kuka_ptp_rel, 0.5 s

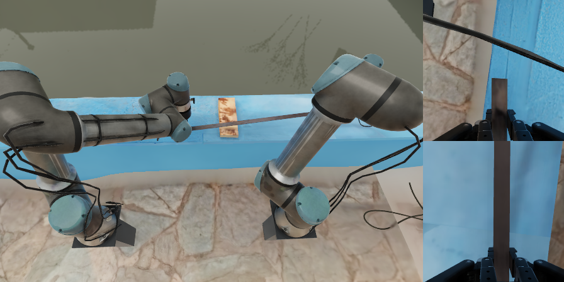R joints 45 -70 105 -126 -90 -141, 496 -703 88, 0 0 -100, -99 -11 0, 23. L joints 36 -74 112 -128 -90 29, 415 48 87, 0 0 -100, 99 11 0, 23. Camera -179 -41 984, 50 -3 -86, -4 -100 1

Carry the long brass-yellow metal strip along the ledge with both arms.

R: PTP_REL {A1 -1.68, A2 2.27, A3 -3.03, A4 0.76, A5 0.00, A6 -1.69}
R: GRIP(0.4)
L: PTP_REL {A1 -1.29, A2 2.77, A3 -3.57, A4 0.80, A5 0.00, A6 -1.29}
L: GRIP(0.0)
